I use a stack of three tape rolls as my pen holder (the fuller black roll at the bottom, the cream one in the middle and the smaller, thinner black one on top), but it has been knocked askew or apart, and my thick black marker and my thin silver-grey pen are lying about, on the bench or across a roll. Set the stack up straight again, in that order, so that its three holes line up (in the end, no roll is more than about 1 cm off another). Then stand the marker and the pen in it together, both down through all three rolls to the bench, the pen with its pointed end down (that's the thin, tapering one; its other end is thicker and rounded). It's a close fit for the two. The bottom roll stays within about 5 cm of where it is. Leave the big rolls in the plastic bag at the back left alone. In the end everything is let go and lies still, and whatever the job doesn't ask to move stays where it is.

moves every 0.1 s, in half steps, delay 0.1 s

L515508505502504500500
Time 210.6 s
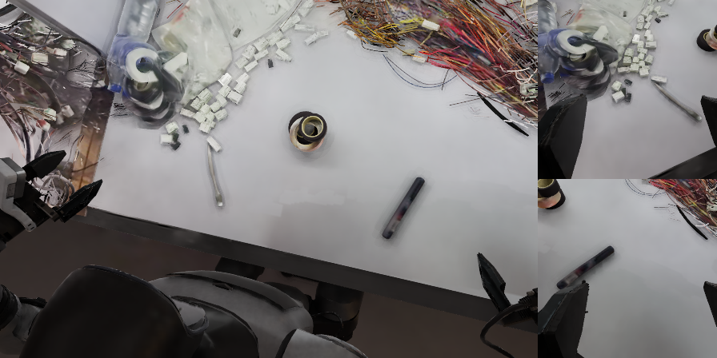C574 R545640240471558576595508531080e523625179 L396620268546559566583497445080e375617208

L532516507502508500500
L571536514503520497500
L599554520501528498500e503532530
L624568522501534496500e504526526
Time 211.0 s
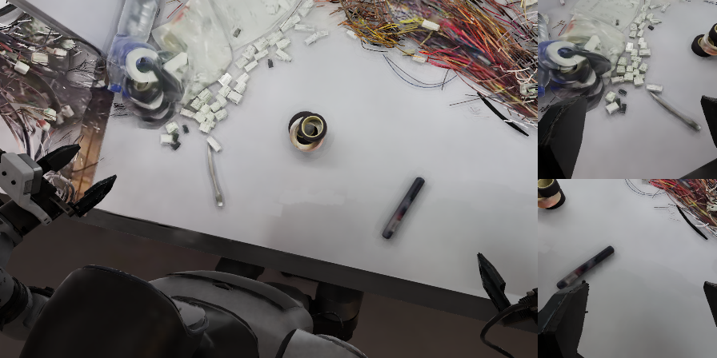C574 R545640240471558576595508531080e523625179 L406624272552555565579500438080e375621212

L637570521503538493500
L643566523504538491500
L641568524503538493500
L643568521498534499500
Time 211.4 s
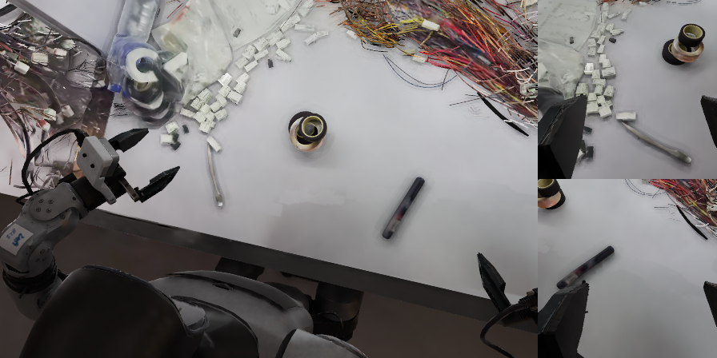C574 R545640240471558576595508531080e523625179 L430635277567552553563498422080e376624223

L639568522495528505500
L638570519490522511500
L634580511483520514500e580528639
L626586503480520519500
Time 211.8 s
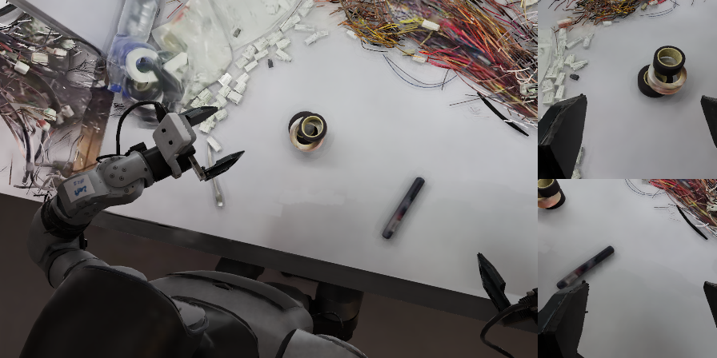C574 R545640240471558576595508531080e523625179 L456642284574551544550501414080e384626244

L614588504481520525500
L580564510491514521500
L551542515500508516500
L523518511504502509500
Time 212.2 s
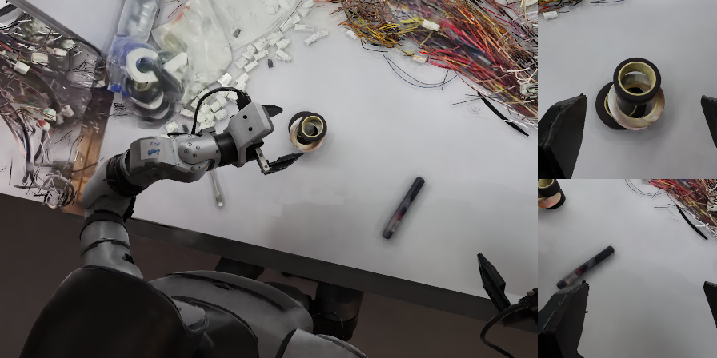C574 R545640240471558576595508531080e523625179 L473655285571564530542497409080e399631258

L512498507505502503500
L506486507506502499500
L507482504507502496500
L507480504507502496500
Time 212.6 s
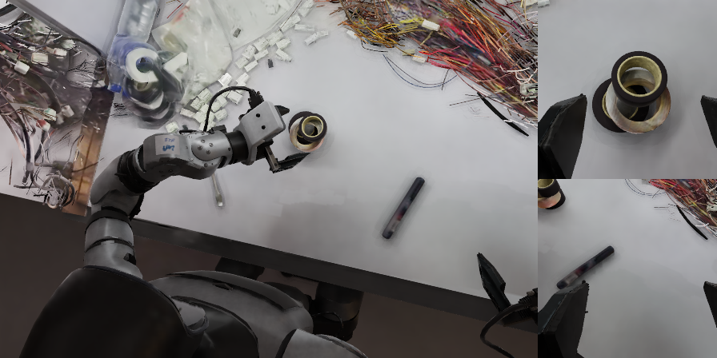C574 R545640240471558576595508531080e523625179 L473657285569566530542497409080e401631259

L507480504507502496500
L507484503505502497500
L505488503
L503492503
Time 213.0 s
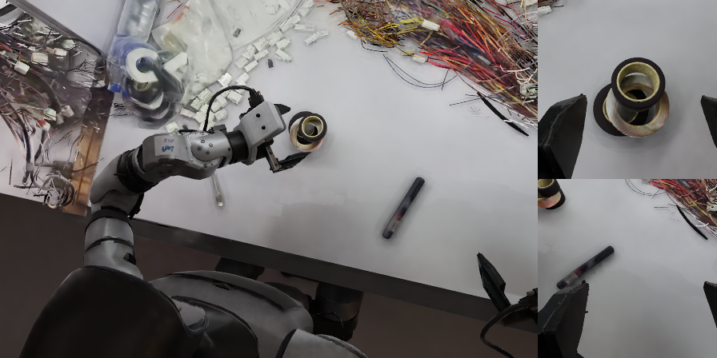C574 R545640240471558576595508531080e523625179 L474656285570564531541499409080e402631259

L500496502
hold
hold
hold
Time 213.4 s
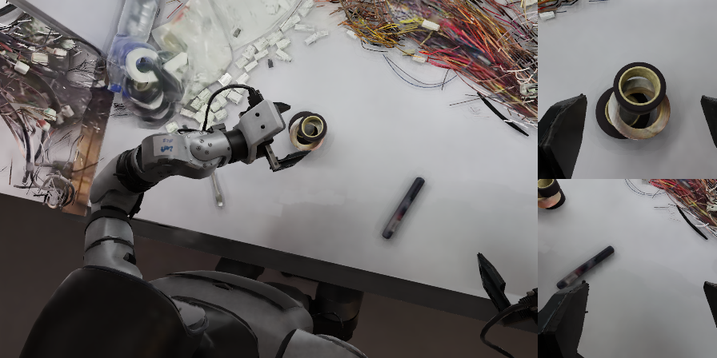C574 R545640240471558576595508531080e523625179 L474655285571563531541499409080e402631260

hold
L504512501497500507500
L507524504495500512500
L510548506492502518500
L510566506491502521500
L505562503494500516500
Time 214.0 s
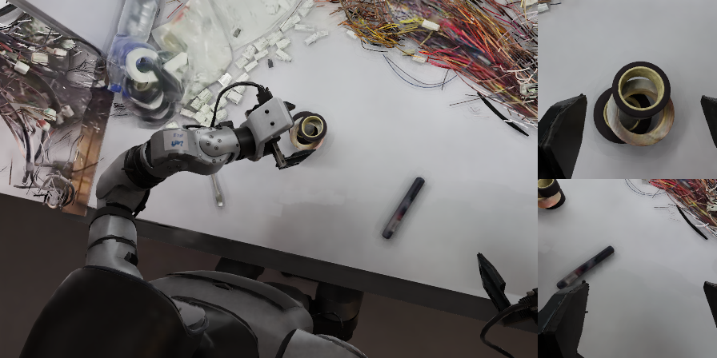C574 R545640240471558576595508531080e523625179 L477661286566569529540499409080e405631261

L500552502496500511500
L500532500
L501522498
L501512496500500500469
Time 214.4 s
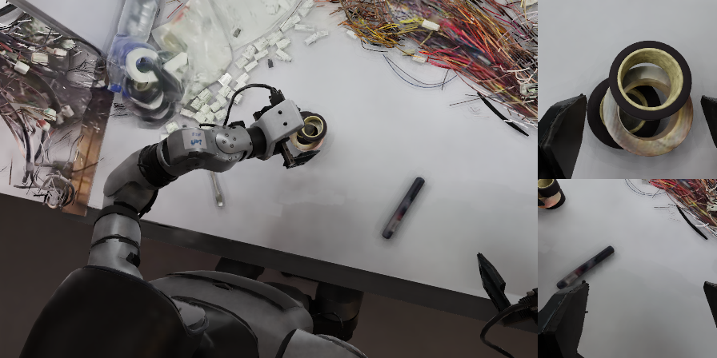C574 R545640240471558576595508531080e523625179 L476667287563572528541500409080e407633261

L501508496500500500469
L501504496498502500482
L501504496498502500489
L501504496499502502489
